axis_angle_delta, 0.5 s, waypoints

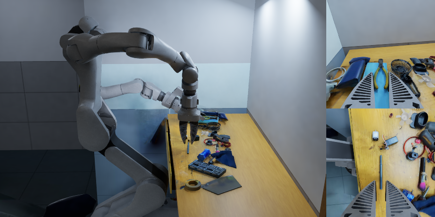R 481 -120 55, -1 6 -100, 100 2 0, 25. L 543 240 42, 91 -6 -42, -6 -100 0, 42. Camera 539 -1766 817, -10 93 -34, 99 11 0

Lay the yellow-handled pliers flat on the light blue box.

right position: 0.0 -0.2 -2.8; rotation: -0.47 -0.73 -0.50 0.2; gripper: 2.6
left position: -0.2 0.0 2.0; rotation: 0.29 0.69 0.66 0.1; gripper: 5.7
